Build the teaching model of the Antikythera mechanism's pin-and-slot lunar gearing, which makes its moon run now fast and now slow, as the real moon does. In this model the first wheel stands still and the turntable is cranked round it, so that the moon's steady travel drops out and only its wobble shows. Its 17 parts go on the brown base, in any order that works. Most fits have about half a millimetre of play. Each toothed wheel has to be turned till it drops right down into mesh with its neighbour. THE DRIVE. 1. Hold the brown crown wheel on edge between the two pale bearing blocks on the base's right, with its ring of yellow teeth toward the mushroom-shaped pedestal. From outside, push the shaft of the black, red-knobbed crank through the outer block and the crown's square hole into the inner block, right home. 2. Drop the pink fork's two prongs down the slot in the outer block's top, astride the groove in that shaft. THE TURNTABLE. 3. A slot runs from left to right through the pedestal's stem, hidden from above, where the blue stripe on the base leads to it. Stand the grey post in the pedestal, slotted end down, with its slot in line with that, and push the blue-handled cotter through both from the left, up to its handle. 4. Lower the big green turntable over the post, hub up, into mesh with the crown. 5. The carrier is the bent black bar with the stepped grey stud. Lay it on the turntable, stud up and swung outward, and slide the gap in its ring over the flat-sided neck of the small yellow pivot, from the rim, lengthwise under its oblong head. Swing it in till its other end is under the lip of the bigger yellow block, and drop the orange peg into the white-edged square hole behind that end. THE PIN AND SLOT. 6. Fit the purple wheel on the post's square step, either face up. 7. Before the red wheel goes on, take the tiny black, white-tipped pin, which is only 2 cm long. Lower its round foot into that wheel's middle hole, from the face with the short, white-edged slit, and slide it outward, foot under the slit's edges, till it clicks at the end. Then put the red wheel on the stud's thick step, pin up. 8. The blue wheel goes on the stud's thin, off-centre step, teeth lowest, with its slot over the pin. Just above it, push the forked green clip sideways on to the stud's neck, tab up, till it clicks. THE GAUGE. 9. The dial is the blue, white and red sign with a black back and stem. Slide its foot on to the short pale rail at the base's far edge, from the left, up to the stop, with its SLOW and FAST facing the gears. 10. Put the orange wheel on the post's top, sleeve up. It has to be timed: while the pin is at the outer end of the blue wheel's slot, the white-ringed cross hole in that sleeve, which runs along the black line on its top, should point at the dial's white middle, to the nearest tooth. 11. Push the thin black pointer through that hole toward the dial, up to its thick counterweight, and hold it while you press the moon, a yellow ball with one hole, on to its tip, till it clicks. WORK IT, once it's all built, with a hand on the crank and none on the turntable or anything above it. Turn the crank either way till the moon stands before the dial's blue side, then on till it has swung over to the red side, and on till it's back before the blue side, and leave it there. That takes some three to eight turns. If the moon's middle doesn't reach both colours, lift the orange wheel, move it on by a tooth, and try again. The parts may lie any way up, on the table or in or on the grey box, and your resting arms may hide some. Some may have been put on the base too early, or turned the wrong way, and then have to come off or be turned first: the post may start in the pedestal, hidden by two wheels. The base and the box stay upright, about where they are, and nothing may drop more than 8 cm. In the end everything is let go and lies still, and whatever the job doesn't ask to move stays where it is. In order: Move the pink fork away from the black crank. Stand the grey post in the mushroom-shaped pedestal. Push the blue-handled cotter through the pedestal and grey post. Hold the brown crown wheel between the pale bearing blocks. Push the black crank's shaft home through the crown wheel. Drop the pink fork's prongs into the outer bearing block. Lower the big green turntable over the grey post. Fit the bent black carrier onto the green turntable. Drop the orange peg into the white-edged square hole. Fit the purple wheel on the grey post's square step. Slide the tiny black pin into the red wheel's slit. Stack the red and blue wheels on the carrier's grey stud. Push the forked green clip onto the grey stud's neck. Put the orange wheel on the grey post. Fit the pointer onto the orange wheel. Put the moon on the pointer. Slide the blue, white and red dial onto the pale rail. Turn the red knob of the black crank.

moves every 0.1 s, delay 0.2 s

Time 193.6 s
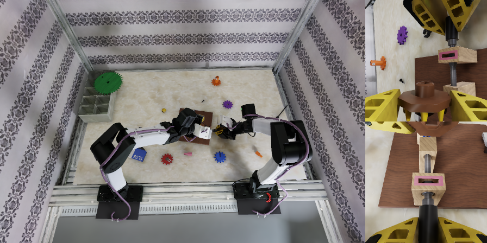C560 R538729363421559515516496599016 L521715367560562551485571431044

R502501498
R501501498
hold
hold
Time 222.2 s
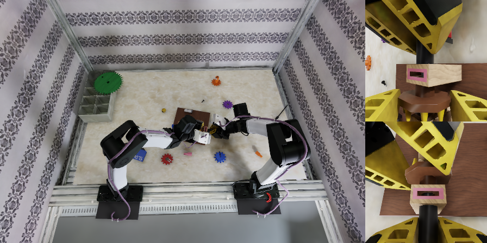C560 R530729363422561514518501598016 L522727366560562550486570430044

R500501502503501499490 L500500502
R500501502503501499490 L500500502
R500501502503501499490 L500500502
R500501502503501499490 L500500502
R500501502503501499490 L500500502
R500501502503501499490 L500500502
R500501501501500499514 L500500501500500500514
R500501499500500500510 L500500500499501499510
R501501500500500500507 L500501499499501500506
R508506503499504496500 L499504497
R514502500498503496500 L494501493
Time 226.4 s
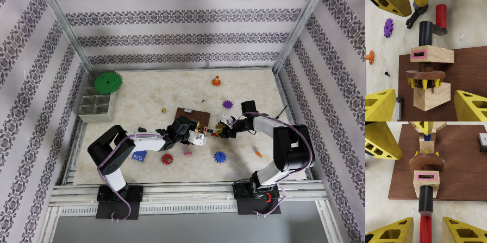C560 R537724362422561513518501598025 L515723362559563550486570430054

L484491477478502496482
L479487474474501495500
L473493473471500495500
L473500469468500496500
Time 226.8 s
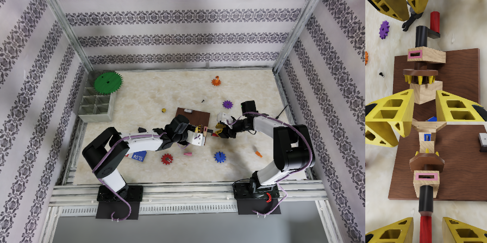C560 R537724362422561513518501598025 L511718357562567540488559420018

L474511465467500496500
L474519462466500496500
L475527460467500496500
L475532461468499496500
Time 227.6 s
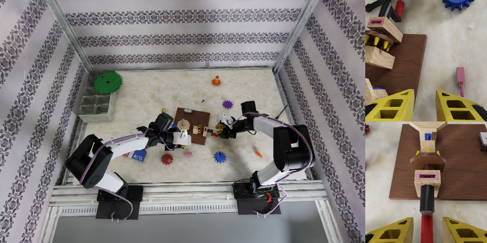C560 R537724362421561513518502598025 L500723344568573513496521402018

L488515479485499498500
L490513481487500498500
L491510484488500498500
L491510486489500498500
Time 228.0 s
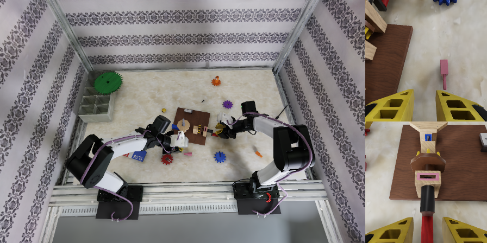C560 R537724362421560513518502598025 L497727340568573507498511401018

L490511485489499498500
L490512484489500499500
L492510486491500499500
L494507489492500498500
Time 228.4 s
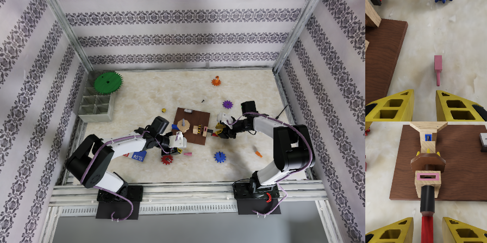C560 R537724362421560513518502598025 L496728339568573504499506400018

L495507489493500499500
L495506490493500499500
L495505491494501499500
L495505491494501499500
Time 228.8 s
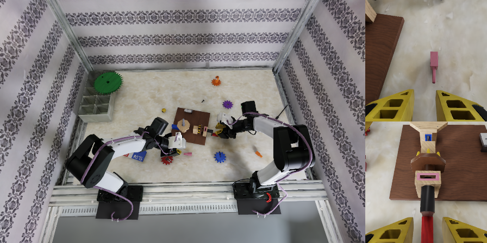C560 R537724362421560513518502598025 L495729338569573503500504400018

L496505491495501499500
L497504493496501499500
L499503496
hold
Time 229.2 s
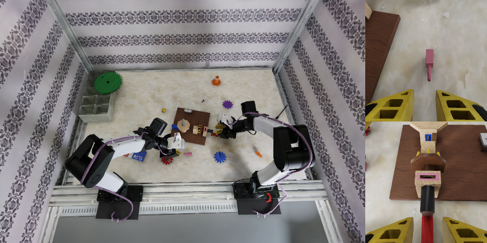C560 R537724362421560513518502598025 L494730336570572500499500400018

hold
hold
hold
L507507502500499502500
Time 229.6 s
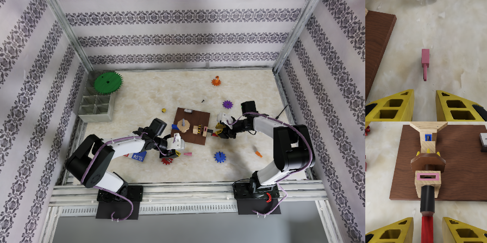C560 R537724362421560513518502598025 L495730336570571499499499400018

L512512502
L516515504
L515510506503499502500
L515507508504499501500
L515504508505500501500
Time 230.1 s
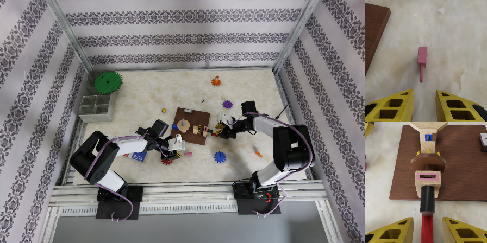C560 R537724362421560513518502598025 L496734335568573496500495400018

L516506508505500501500
L516504508505500500500
L515501510505500500500
L515501510505500499500
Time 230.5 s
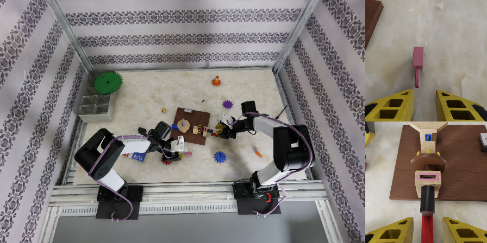C560 R537724362421560513518502598025 L498737334567574495499494400018

L516501510505500499500
L516501510506500499500
L515499510506500499500
L513497510506500499500
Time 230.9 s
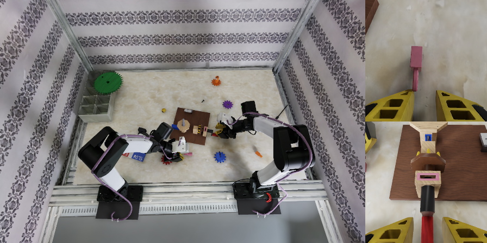C560 R537724362421560513518502598025 L499739334567574494499493400018

L511497510506500500500
L510497510505500500500
L510497510505500500500
L510497510505500500500
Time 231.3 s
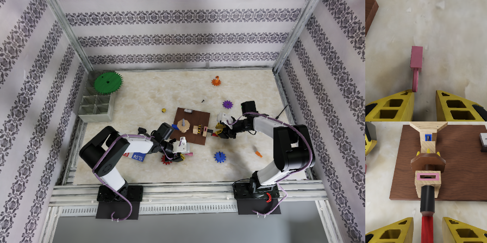C560 R537724362421560513518502598025 L500739334567574495499493400018

L509497508505500500500
L506498505504500499500
L503499503
L501500502
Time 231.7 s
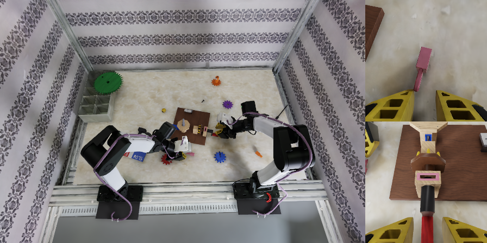C560 R537724362421560513518502598025 L502738336567574497499497400018

hold
hold
hold
hold
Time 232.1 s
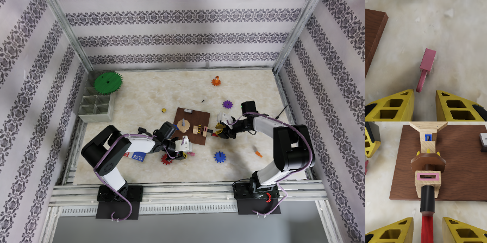C560 R537724362421560513518502598025 L502738337568574499499499400018

L499501499499500500487
L498501499499500500487
L498501499499500500495
hold
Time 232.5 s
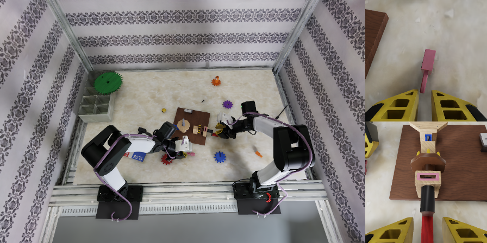C560 R537724362421560513518502598025 L502738337568574499499499400003

L498500499499500500496
hold
L499500498
L499500498
L499500498
L498497497499501501498
L497493496498501501498
L497484496
L496476496
L499469498
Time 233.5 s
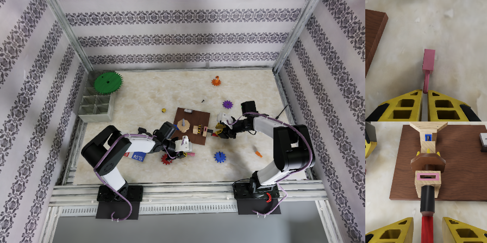C560 R537724362421560513518502598025 L502737336567574497499497400003

L502465502502501499498
L502474502
L499484499
L498491498
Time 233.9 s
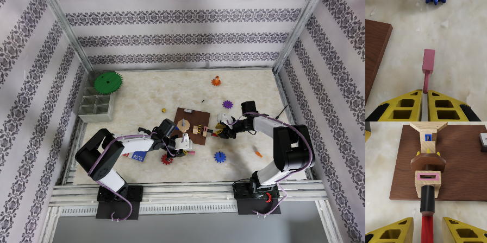C560 R537724362421560513518502598025 L503730337568574498499498400003

L499491499
L500490500
L500489501
L501490501
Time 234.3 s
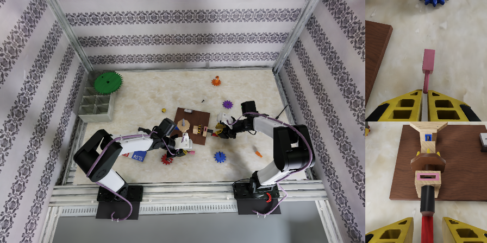C560 R537724362421560513518502598025 L502731336567575497499497400003

L501492502
L501496501
hold
hold
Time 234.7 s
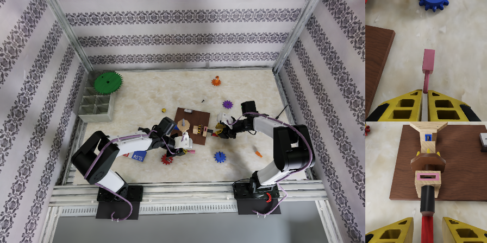C560 R537724362421560513518502598025 L502728336567574498498498400003

hold
hold
R494492498505495501514 L500501497493500496498
R489484496509491502514 L499501493487500493498
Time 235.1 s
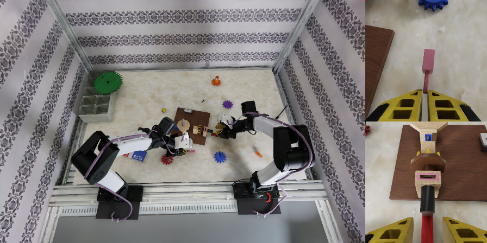C560 R537724362421560513518502598025 L502728336567574497498498400003

R483473494515486503508 L498502493481499491498
R478465493518483504500 L497505493477498490498
R475460493521482504500 L497508493474498490498
R474457494523481504500 L497507493473498489498
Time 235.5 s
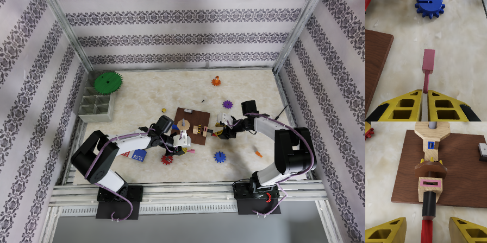C560 R535719360419558512510493599038 L502726336573568490498488401003

R475461494524482504500 L497503494474497487498
R474466494524482505500 L497499496475497486498
R474476493524482505500 L497499497477497487498
R474482494525482505500 L495501496478498488498
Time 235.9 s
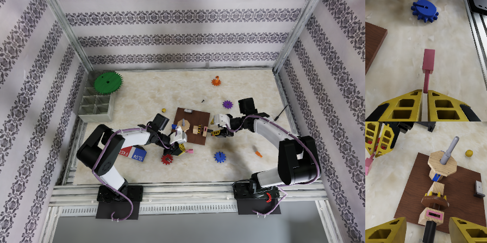C560 R527708356415552509492471595038 L500726336582554478499464407003

R473490495528482506500 L494504496481498491498
R472498493528482507500 L494505496485498493498
R472509489528483508500 L496506495489499496498
R472513488529483508500 L497507494491500498498
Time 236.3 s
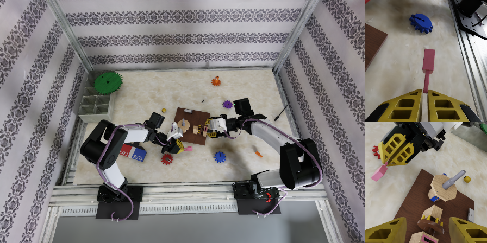C560 R521707353412547505481455587038 L499725337586544474498453412003

R474518485529484509500 L497510493492500499498
R476518486527485509500 L497511494493500500498
R481513490523488508500 L497511495493499500498
R484506492520490507500 L497511495494499500498
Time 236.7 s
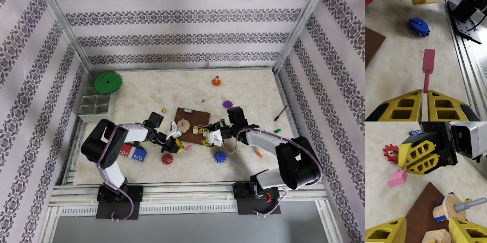C560 R515715345409541500471437572038 L499724337587541473496451413003

R486503492518491507500 L497509495495499501498
R488505490515492505500 L497506495496500501498
R490507490512493504500 L498503497
R492504494510495504500 L498503498
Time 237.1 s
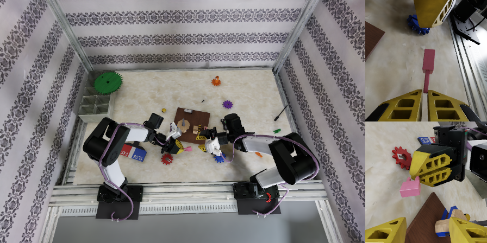C560 R513718341407537497469427561038 L498726336587540472497448415003

R493503495508495503500 L499502498
R494503494506496503500 L499501498
R494504493505495502500 L499501498
R494506491504496501500 L499501498
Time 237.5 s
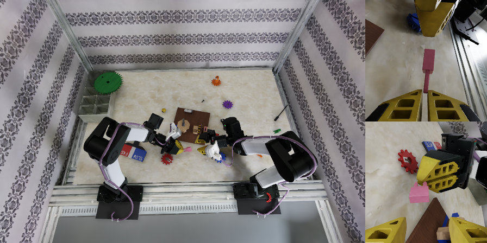C560 R512719339406535496469423555038 L498727336587540472497447416003

R494507491504496501500
R495506493504496501500
R496504497504497501500
R496502499504498501500
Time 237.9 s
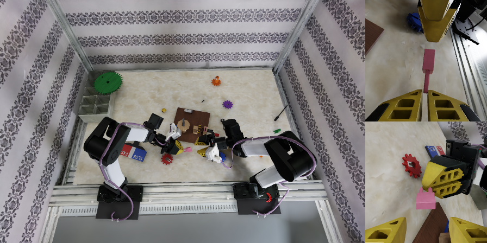C560 R512721336406534494468422554038 L498727336587540471497446416003

R496501499503498501500
R496502499503498501500
R496502499503498501500
R496502499
